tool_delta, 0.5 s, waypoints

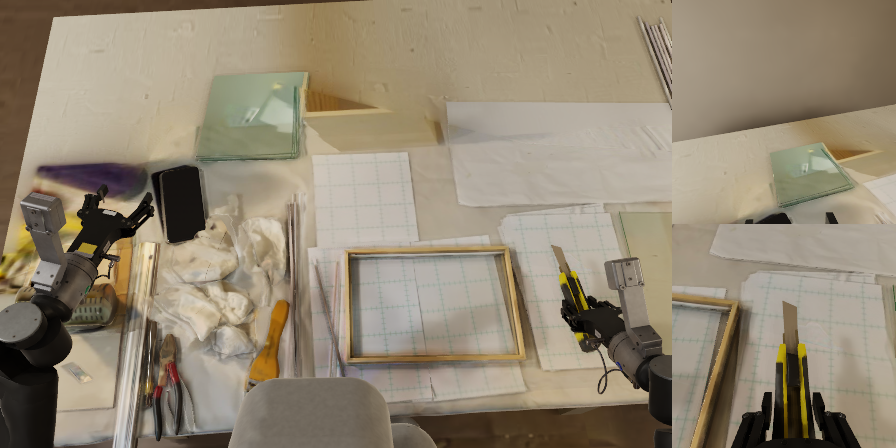R 416 970 311, -9 73 68, 99 0 14, 38. L -354 804 442, 23 26 94, 97 0 -24, 70. Camera 1038, -1 90 44, 100 1 0

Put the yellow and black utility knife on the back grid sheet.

R510493504503506503462 L497503503496499505480
